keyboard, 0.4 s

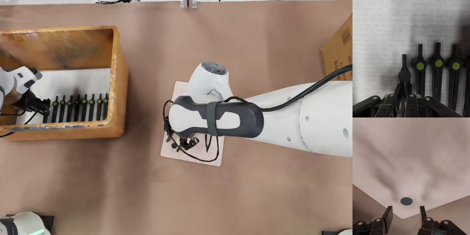R -53 822 188, -34 87 -36, 73 0 -68, 47. L -555 822 320, 2 100 -1, 100 -2 2, 13. Camera 853, -5 94 33, 100 6 0

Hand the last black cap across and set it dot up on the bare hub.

R> f2 s1 L> d1 f4 s1 x12
